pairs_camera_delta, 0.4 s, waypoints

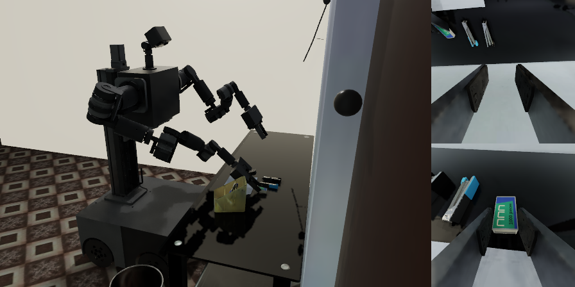R 209 215 1590, 72 69 9, -21 33 -92, 30. L 254 -44 1712, 53 84 10, 36 -32 88, 34. Camera 775, 0 -94 -34

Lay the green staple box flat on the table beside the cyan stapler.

R: position x=+0 y=+5 z=+3 rotation rx=+0.1 ry=-0.1 rz=+0.0 grip=+14 | L: position x=-2 y=+5 z=+0 rotation rx=+0.1 ry=+0.0 rz=+0.1 grip=-1
